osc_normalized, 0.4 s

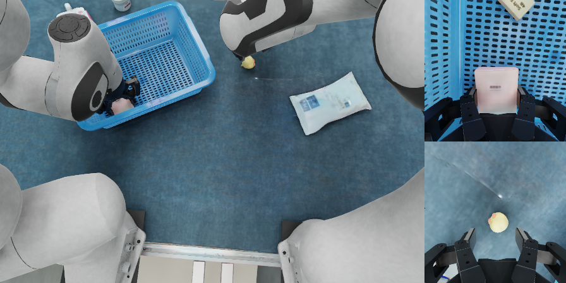R 489 -69 69, 1 1 -100, -61 79 0, 56. L 326 264 20, 0 0 -100, 56 -83 0, 49. Camera 1 2 804, 30 2 -95, 7 -100 0

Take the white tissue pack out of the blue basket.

[0.000, 0.061, 0.181, 0.249, 0.085, -0.297, -0.31, -0.010, 0.006, 0.174, -0.002, 0.016, 0.003, 0.80]
